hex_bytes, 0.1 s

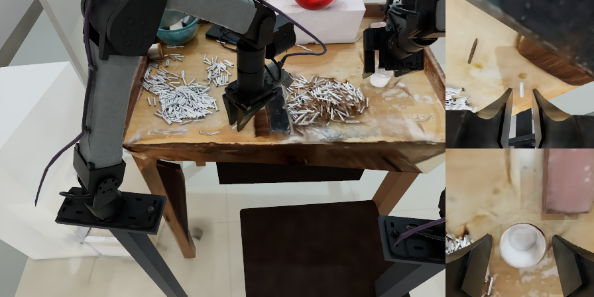R 355 529 633, 1 77 63, 100 1 -3, 74. L -6 547 505, -3 100 -3, 60 -1 -80, 24. Camera 559, -6 79 62, 100 8 0

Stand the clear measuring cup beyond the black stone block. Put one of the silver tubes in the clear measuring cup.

800800800800800800279800800800800800800BD0
